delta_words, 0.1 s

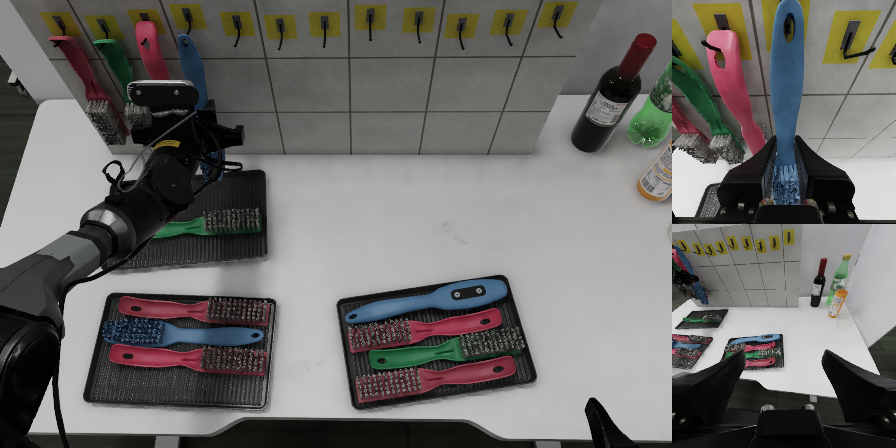R 285 595 99, -13 48 87, 99 10 10, 99. L -212 642 516, 3 42 91, 100 1 -4, 22. Camera 853, -3 89 46, 100 3 0

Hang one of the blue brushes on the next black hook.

R right 0 L left 1 up 2 tipaway 0 close 22
